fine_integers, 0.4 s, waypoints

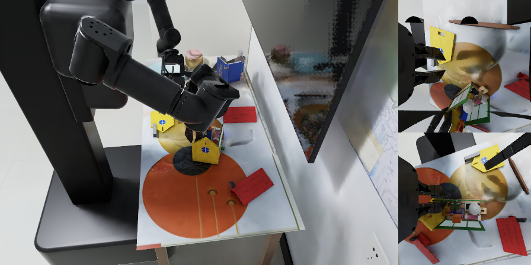R 255 -22 106, -1 0 -100, 96 -28 -1, 16. L 174 183 75, -13 -48 -87, 40 -82 40, 32. Camera 194 -895 1032, 7 70 -71, 100 -9 0
25549,-2229,10602,-25107,-18762,52,1647,17428,18325,7518,26061,5056,-3189,3243

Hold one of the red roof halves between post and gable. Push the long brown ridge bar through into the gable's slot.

25892,-2167,15644,-25149,-18739,-66,1686,15440,24813,7904,28791,3790,-1707,3173
